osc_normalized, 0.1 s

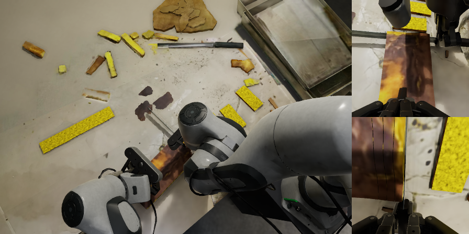R 266 -101 26, -27 -2 -96, 19 -98 -3, 17. L 345 57 76, -2 -51 -86, -99 -13 10, 1. Camera 233 58 943, 24 -19 -95, -61 -79 0

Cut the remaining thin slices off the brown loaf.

[0.000, 0.020, 0.001, 0.000, 0.002, 0.004, 1.00, -0.002, 0.015, 0.000, -0.001, 0.005, 0.002, 0.99]
